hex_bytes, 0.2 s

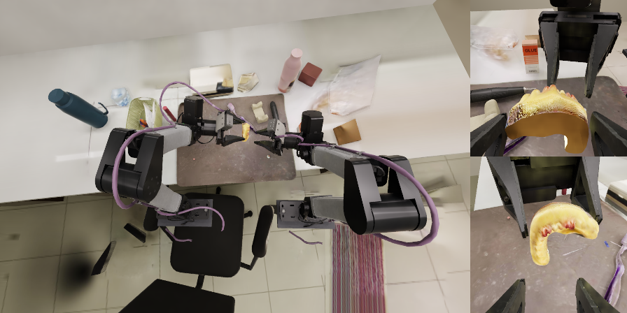R 61 627 231, -93 29 21, 23 2 97, 35. L -4 613 255, 98 22 -1, -1 -1 -100, 60. Camera 748, -4 97 25, 100 4 0

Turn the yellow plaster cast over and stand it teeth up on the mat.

7FF8037FC8048057FA9F780080080080080080063A
